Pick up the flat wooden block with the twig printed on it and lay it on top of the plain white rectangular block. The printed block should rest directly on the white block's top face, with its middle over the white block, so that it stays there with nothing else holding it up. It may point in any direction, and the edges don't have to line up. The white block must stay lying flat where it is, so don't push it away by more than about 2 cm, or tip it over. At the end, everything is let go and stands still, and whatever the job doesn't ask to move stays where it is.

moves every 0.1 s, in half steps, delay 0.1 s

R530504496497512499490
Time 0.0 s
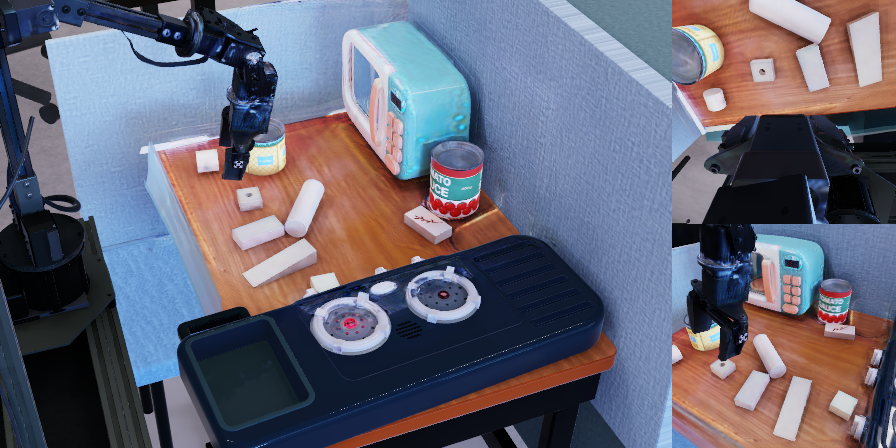C537 R466674508482598510484487598050

R564506495497526497490
R568508493497528497494
R567514487496530499500
R574512487496534499500
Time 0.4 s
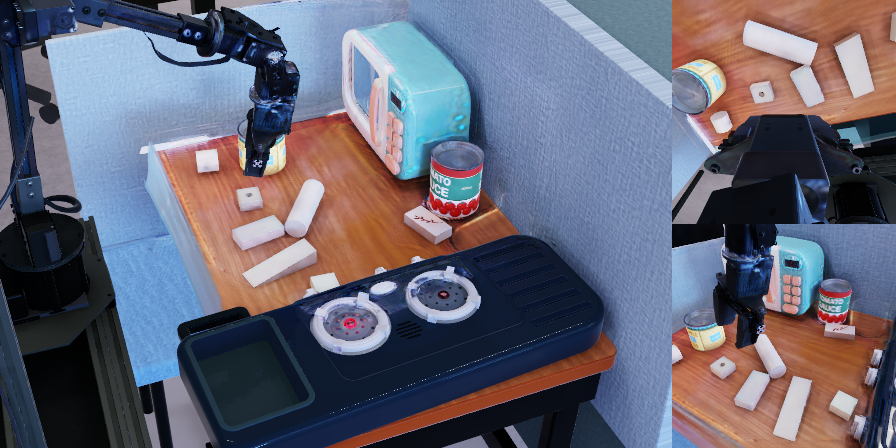C537 R475674508485598510498490599040

R562510489496526499500
R561512487495528498500
R570514488495534498500
R557512488496526499500
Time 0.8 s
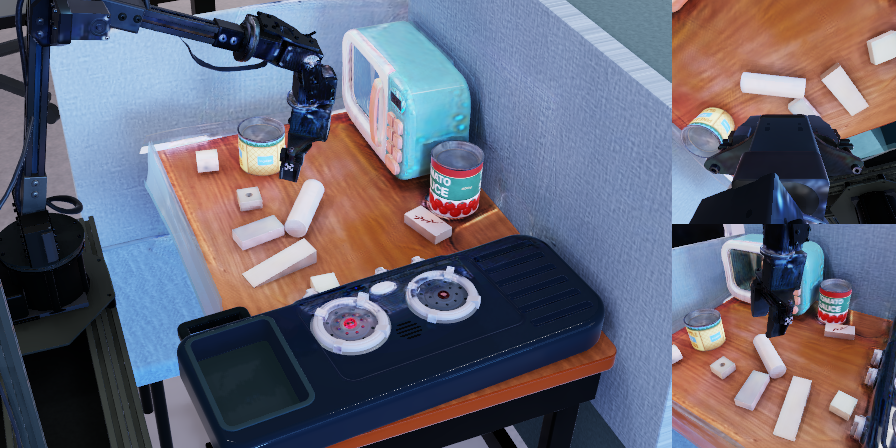C537 R488675507490599509518493598040

R559514486496526499500
R569514486495532498500
R559514488496526499500
R559518486496526499500
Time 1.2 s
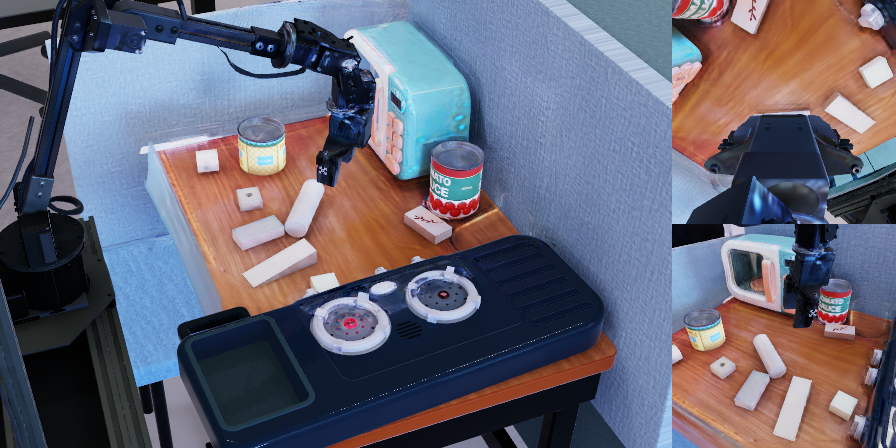C537 R500677507494600507537495593040

R567518487495532498500
R557516486496524499500
R556520485496524499500
R567522485496532499500
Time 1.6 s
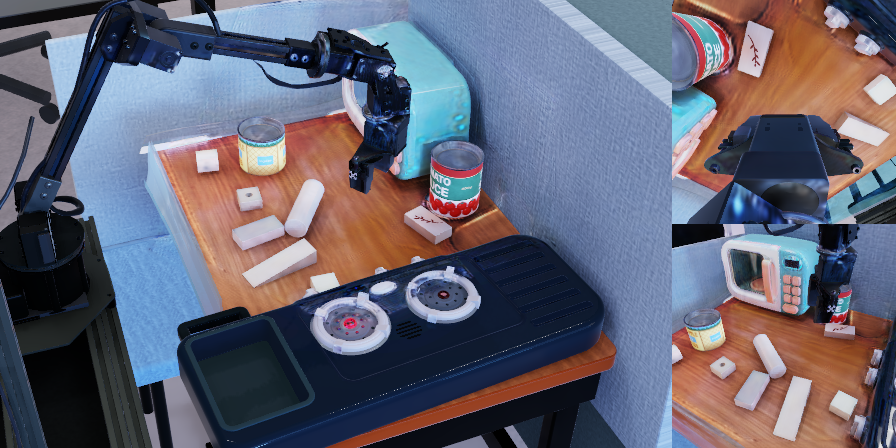C537 R512679506498600504553498585040

R556520485496526499500
R550524485496524499500
R548524485496524501500
R544524487498520501500
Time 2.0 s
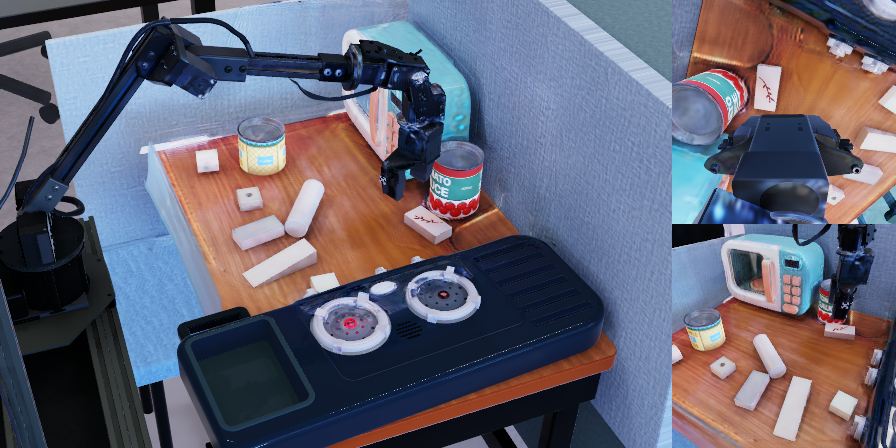C537 R523682505500600501568499574040

R535524486496518501500
R521516488498512501500
R516516490500506500500
R516518490500506500500
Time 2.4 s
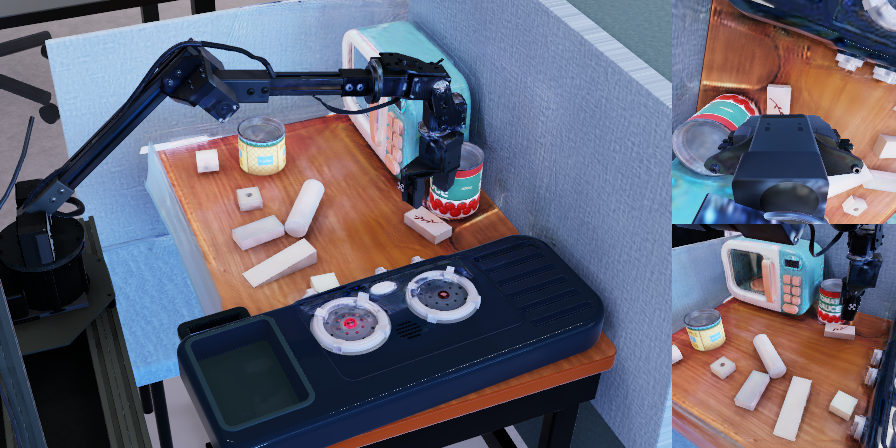C537 R528685505500600500574500567040

R513520489501506502500
R511520490499506503500
R511518490
R511516490
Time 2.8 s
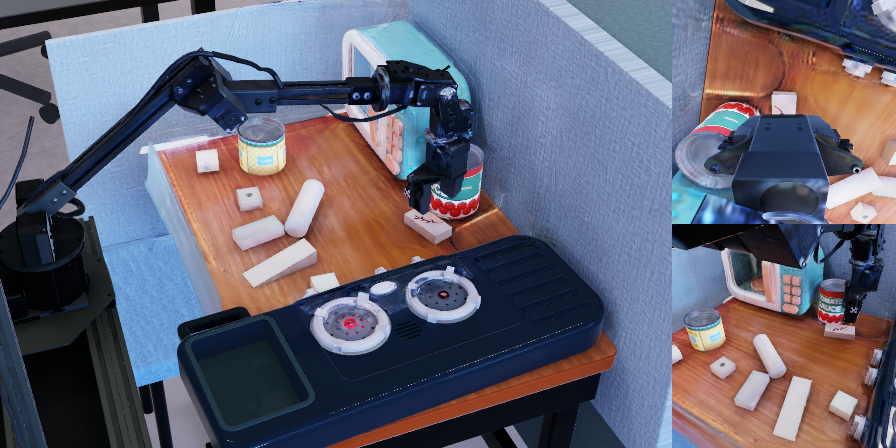C537 R531687505501600499576500565040

R511518490501506502500
R509514488
R504510488
R503504490
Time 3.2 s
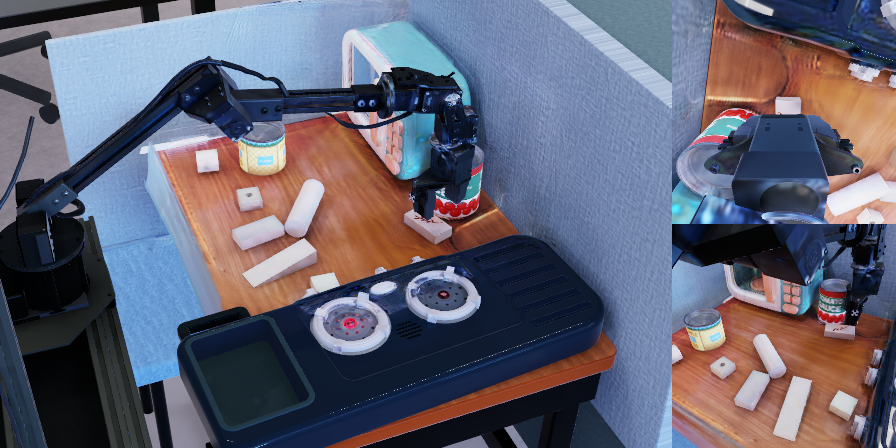C537 R532689505501600499577500564040

R503504490
R503504490
R502504493
R501502496
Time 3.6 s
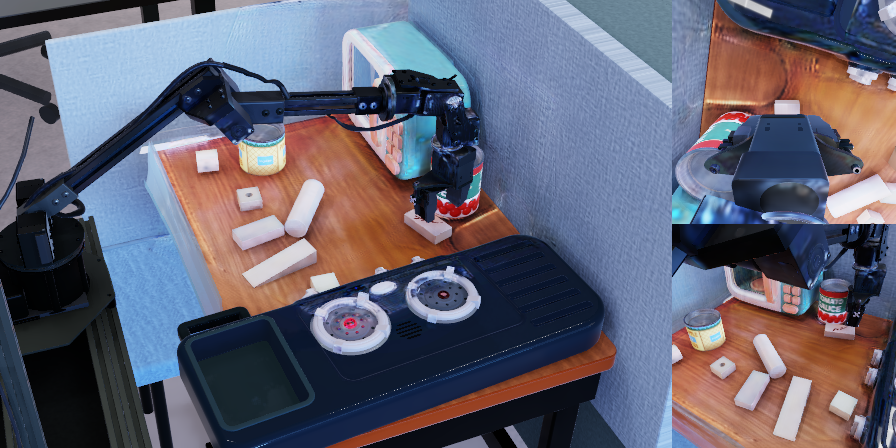C537 R532689504500600499577501563040

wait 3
R498514501
R496524499
R496528499500502500500
R498522501
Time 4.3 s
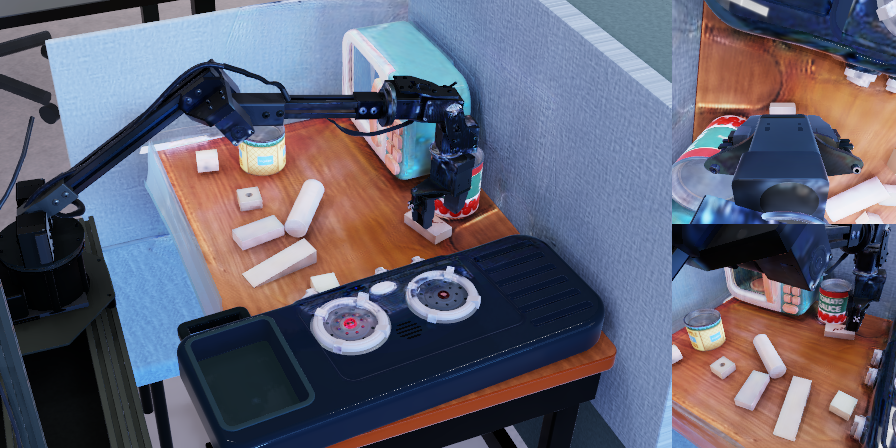C537 R531692503499600498578502563040

R499512503
R501514502
R501516502
R501518502
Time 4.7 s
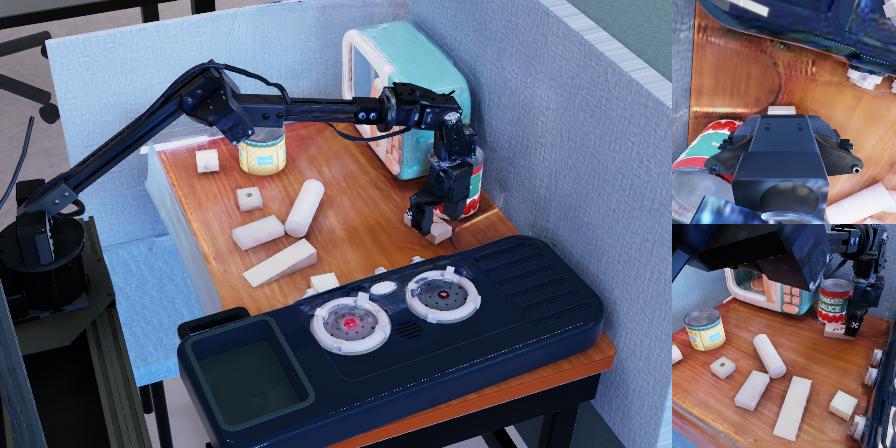C537 R531694503499600498578502563040

R501518502
R501516502
R499510503500500500479
R499506503500500500479
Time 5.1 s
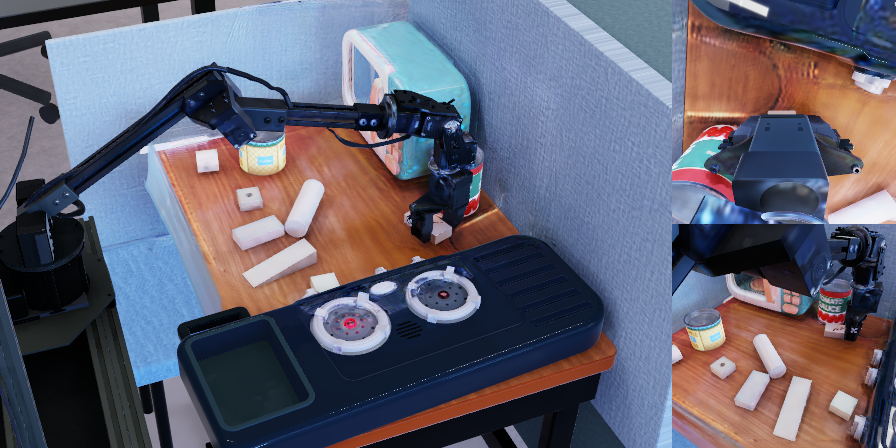C537 R531697503499600498578502562035

R501504502501500497489
R501504502501500497490
R501504502500500500490
R499504504500500500490
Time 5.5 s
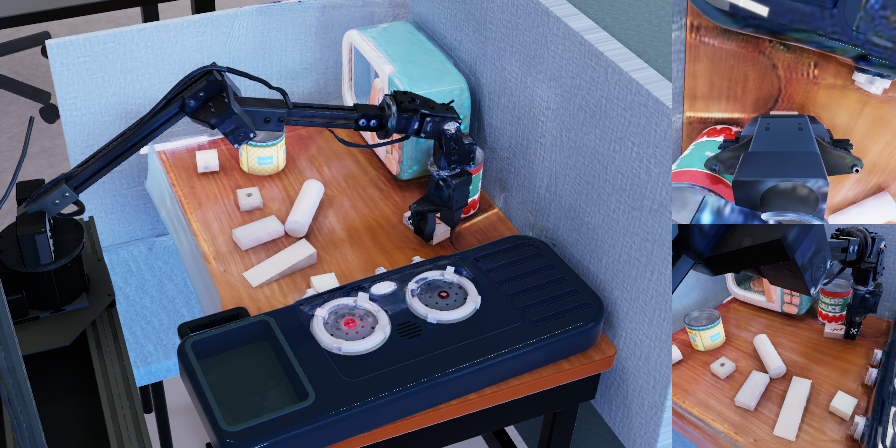C537 R531697503499600498578502562029

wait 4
R493468498500514500490
R485436499500528500490
R454426501500528500490
R429426504501528497490
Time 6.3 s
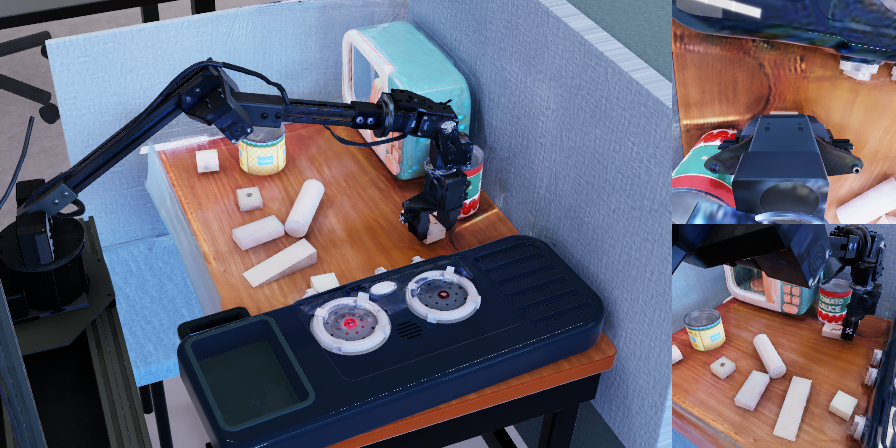C537 R528696502496600498586505550029

R424436501501524496490
R430452499501520496490
R433466502501518497490
R432474500501516496490
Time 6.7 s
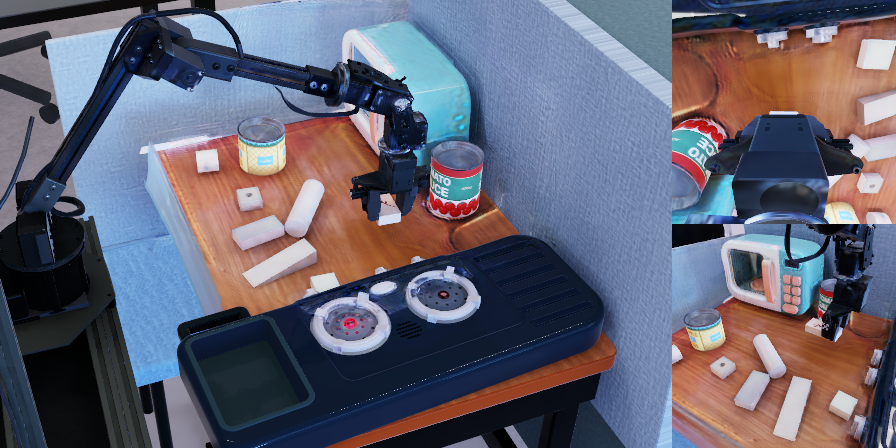C537 R514687500495600498595506531029

R430476499501518496490
R431478497499518498490
R432482499499516496490
R432486499501516496490
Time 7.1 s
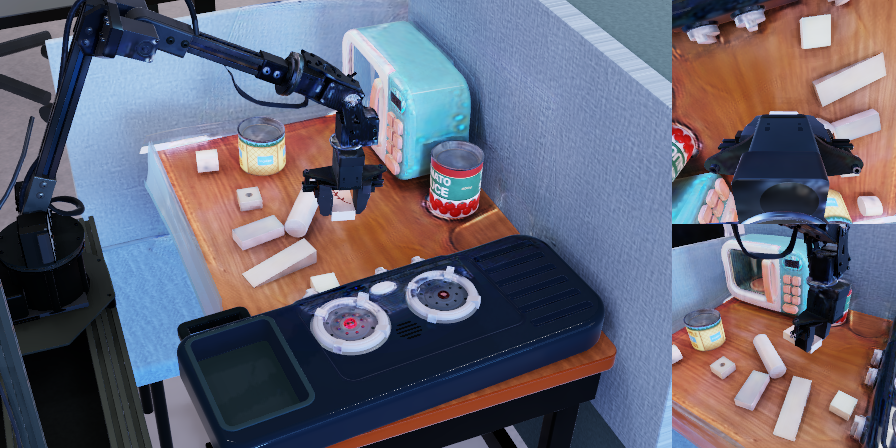C537 R500686499495600499599505516029

R432486499501516497490
R434492500501516497490
R441496500501514496490
R449496499499512498490
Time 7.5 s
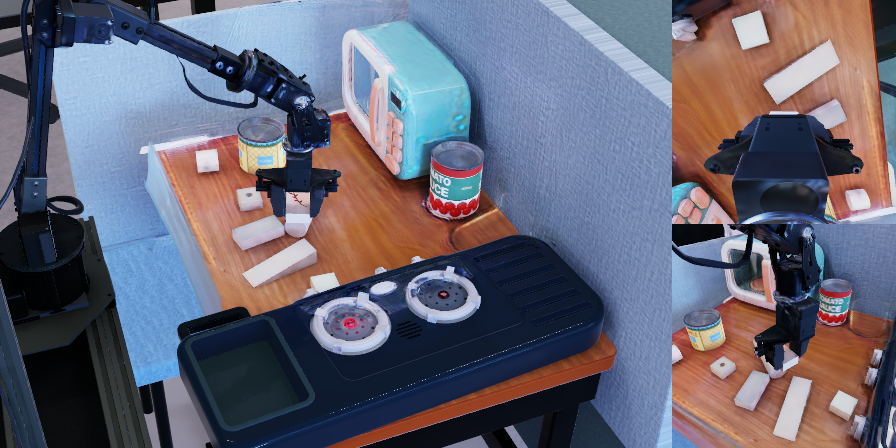C537 R486686499495600499600505502029

R460494499501510497490
R477494502
R486498503
R486504503
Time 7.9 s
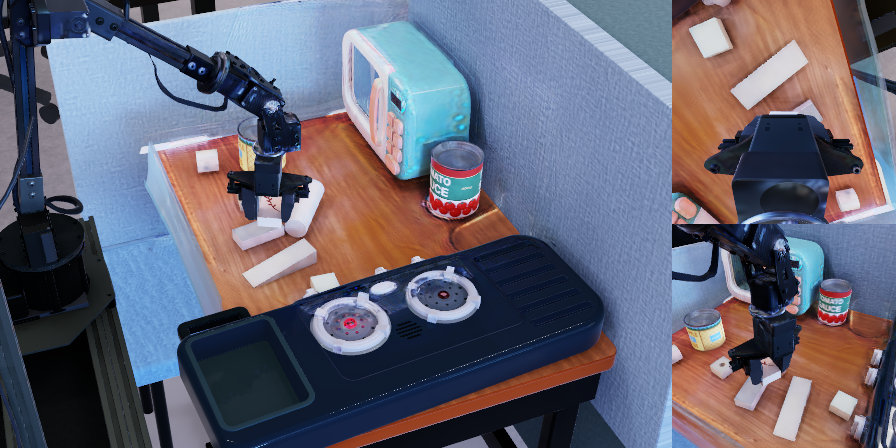C537 R479687498495600499600505495029

R484504502
R488502502
R491500503
R491500503
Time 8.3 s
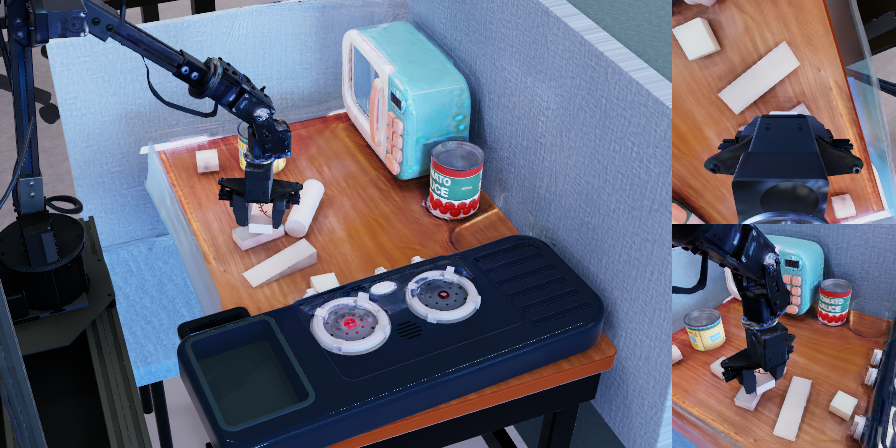C537 R476690498495600499600505495029

R490502501
R492500503
R495496504
R499492504
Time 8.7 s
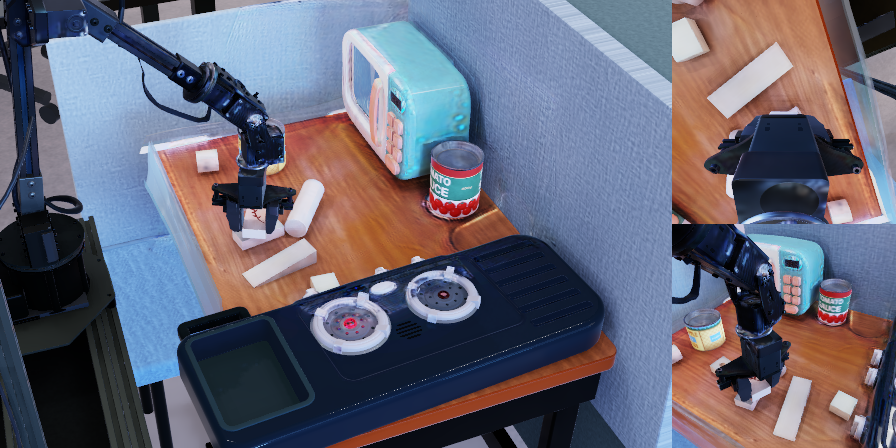C537 R474691498495600499600505495029

R501492504
R501492504
R501492504
R501492504
R501494502
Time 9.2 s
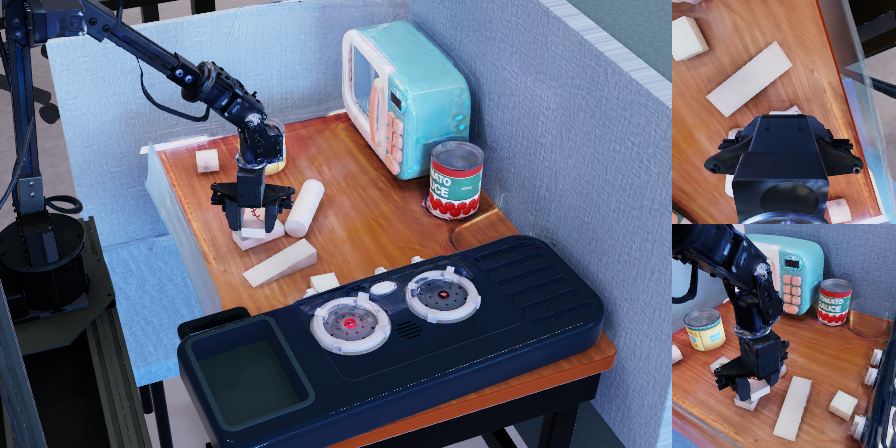C537 R474691498495600499600505496029

hold
hold
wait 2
R500508500
R498514501
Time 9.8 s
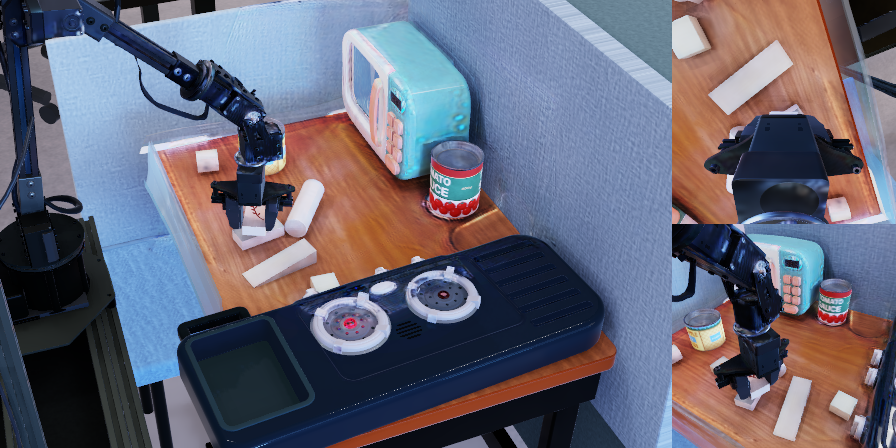C537 R474691498496600499600504496029

R497518499
R497520497
R497518499
R496520499
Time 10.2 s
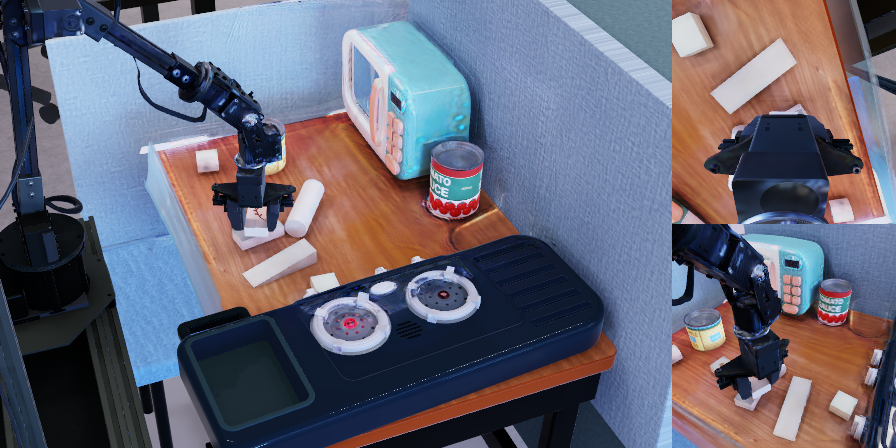C537 R475691498499600500600501496029

R497518499
R497512499
R497506499
R499506498
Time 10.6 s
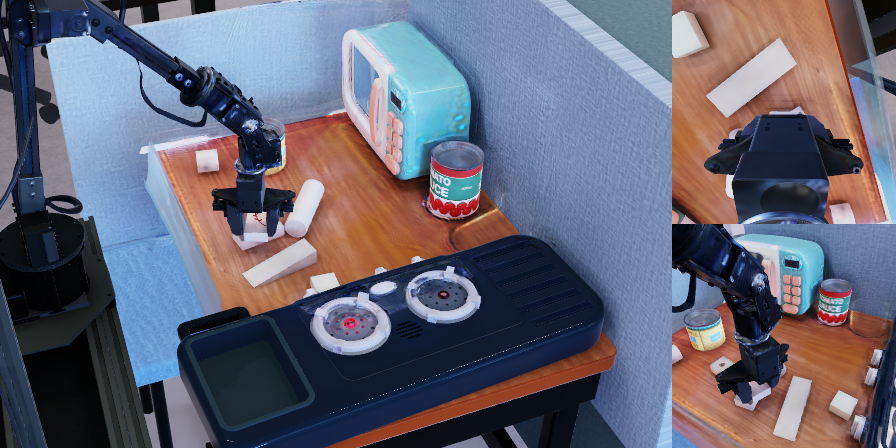C537 R474693498499600500600501496029

R499506498
R497506499
R498504501
hold
R500502500498500501521
R500502500498500501521
R500502500500500500514
hold
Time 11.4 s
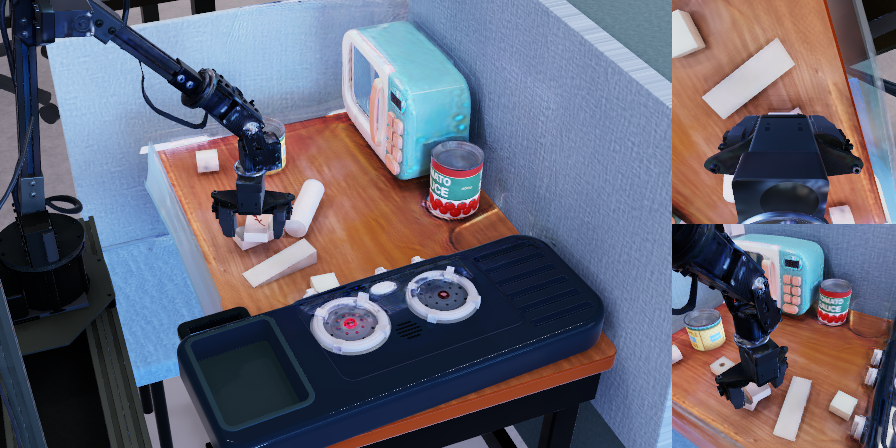C537 R474694498498600500600502496049

hold
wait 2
R507462502
R514426504
R487406494
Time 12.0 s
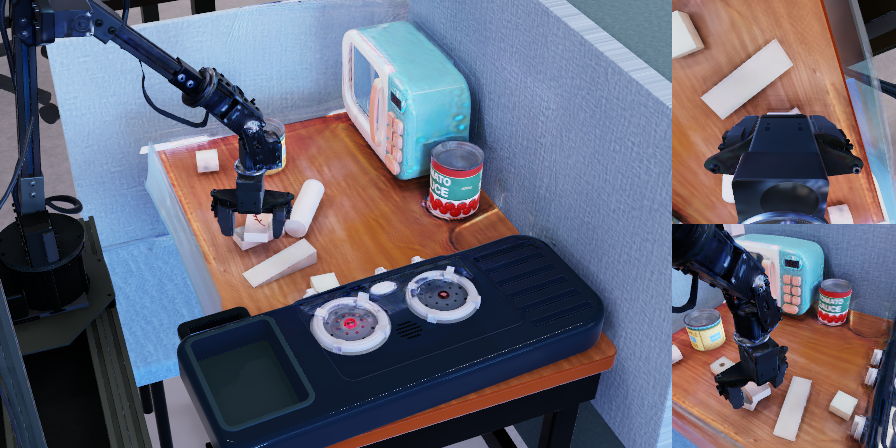C537 R474692498496600499600504496049

R462392484
R473430488
R492476496
R497496497
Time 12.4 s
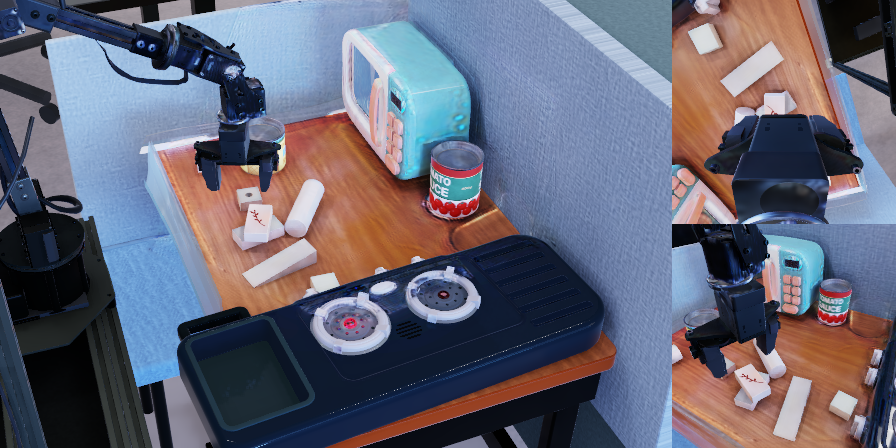C537 R471675498500600501600500497049

R499500496
R499500496
R497500497
R497500497
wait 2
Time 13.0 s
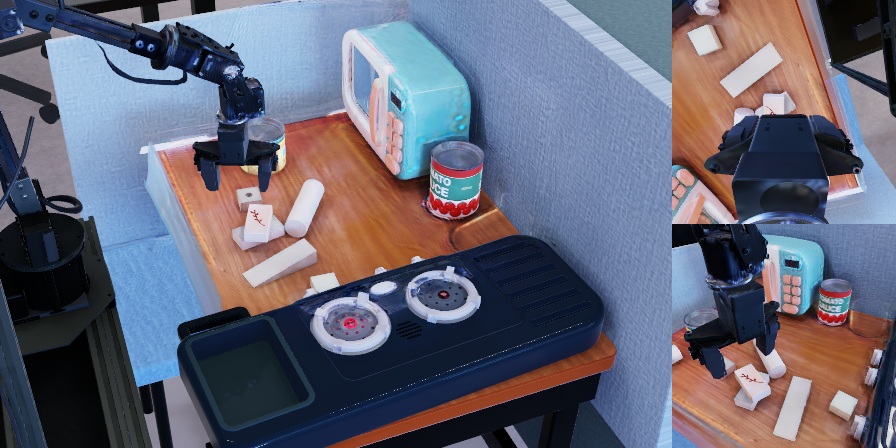C537 R470675497499600501600501497049

hold
hold
hold
hold
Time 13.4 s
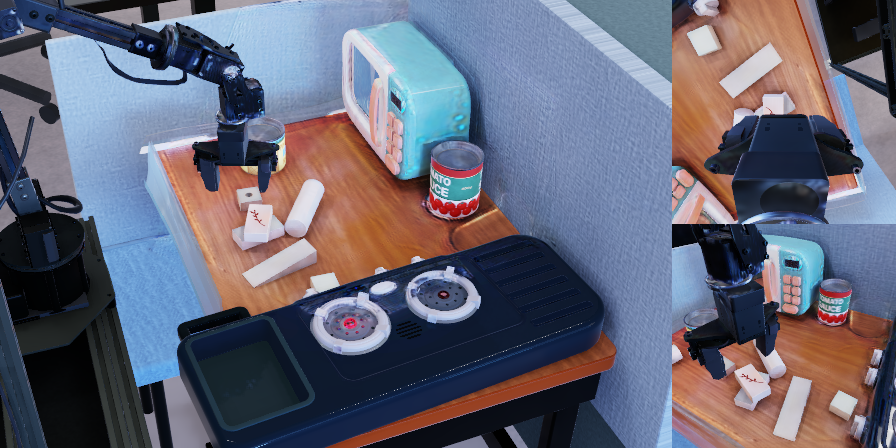C537 R470675497499600500600501497049

hold
hold
hold
hold
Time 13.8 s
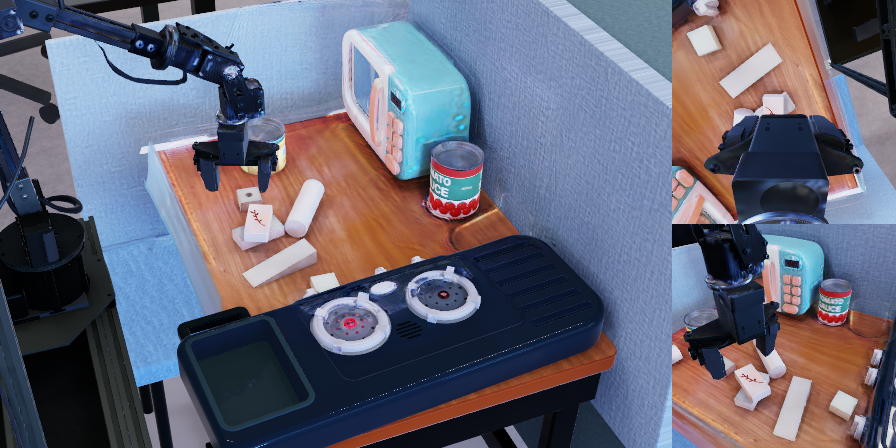C537 R470675497499600500600501497049

hold
hold
hold
hold
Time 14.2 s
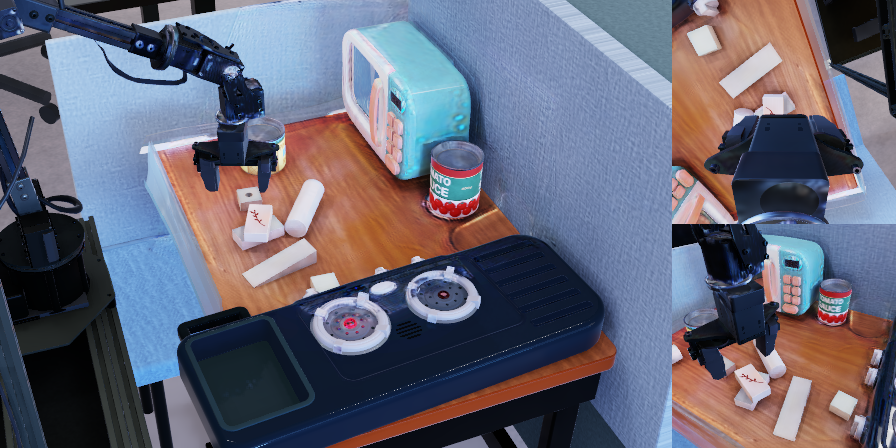C537 R470675497499600500600501497049

done
